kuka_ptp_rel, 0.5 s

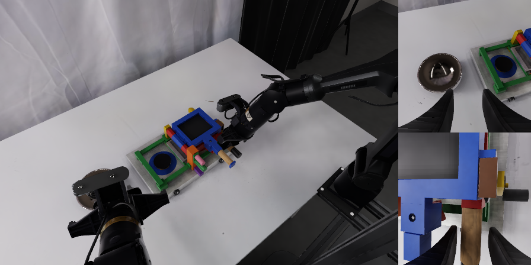R joints 21 94 -50 16 28 17, 298 -106 78, 29 29 -91, 3 -95 -30, 33. L joints -18 48 -34 -2 29 2, 259 224 227, 75 -19 -63, -27 -96 -3, 30. Camera 0 227 697, 49 -37 -79, -60 -80 0

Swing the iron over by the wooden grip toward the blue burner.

R: PTP_REL {A1 -0.13, A2 -0.04, A3 0.07, A4 0.13, A5 -0.02, A6 -0.26}
R: GRIP(34.3)
L: GRIP(29.7)
